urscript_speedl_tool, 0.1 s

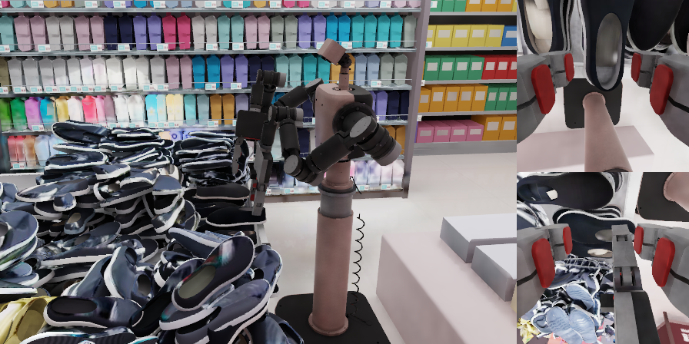R -48 669 1817, -12 93 -34, 99 15 7, 92. L -15 783 1730, -16 98 14, -11 -16 98, 85. Camera 1015, 0 34 94, 100 0 0

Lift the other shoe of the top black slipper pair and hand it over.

speedl(in_tool([0.000, 0.000, 0.000, 0.00, 0.00, 0.00]), a=5) # right
rq_move(35) # right
speedl(in_tool([0.004, 0.003, 0.056, 0.00, 0.00, 0.00]), a=5) # left
rq_move(49) # left
